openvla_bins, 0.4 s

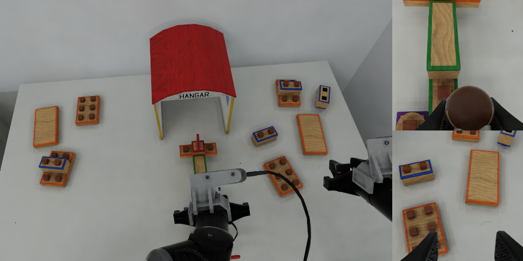R 301 73 624, -7 -26 96, 99 -9 5, 42. L 33 152 662, 5 -13 99, 99 -13 -6, 26. Camera 772, 0 -51 -86

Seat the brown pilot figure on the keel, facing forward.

128 128 128 128 128 128 117 128 128 128 127 128 128 0
